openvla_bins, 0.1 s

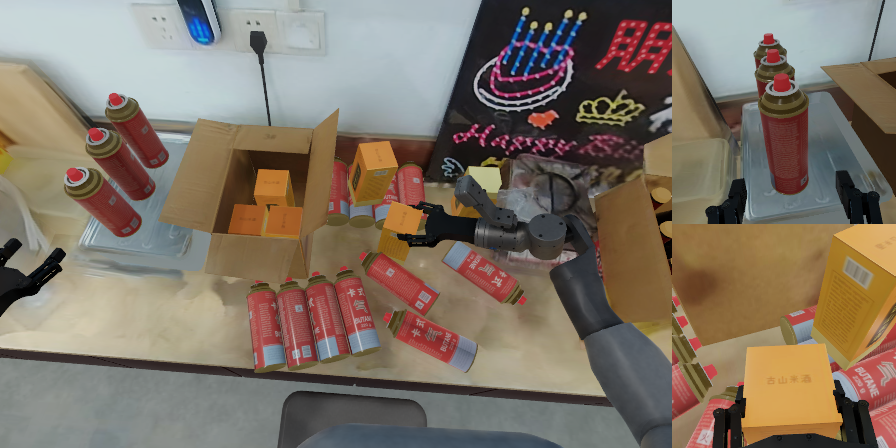R 151 -3 789, -87 -12 48, 35 -83 44, 63. L -480 42 599, 21 -75 63, 98 19 -10, 71. Camera 837, 0 -47 -88

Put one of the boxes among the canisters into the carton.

128 128 128 128 128 128 80 128 128 128 128 128 128 255
